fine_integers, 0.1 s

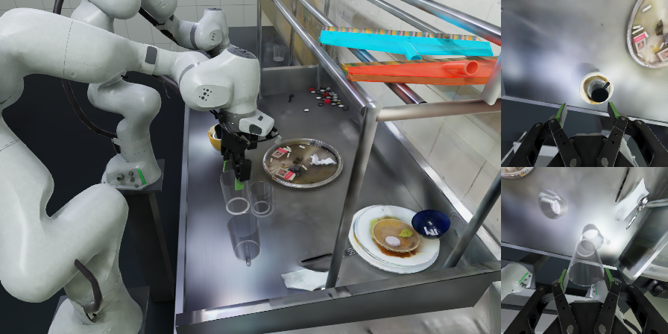R 334 -70 267, -7 -4 -100, 30 -95 1, 76. L 358 581 216, 10 -2 -100, 26 -96 4, 87. Camera 284 -774 850, 11 79 -61, 99 -13 1
33414,-7002,26730,30796,4664,-1225,7633,35807,58123,21583,30812,4169,1478,8717

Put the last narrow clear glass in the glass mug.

33931,-8883,25838,30781,4235,-1025,3602,35792,58119,21590,30815,4174,1477,8716
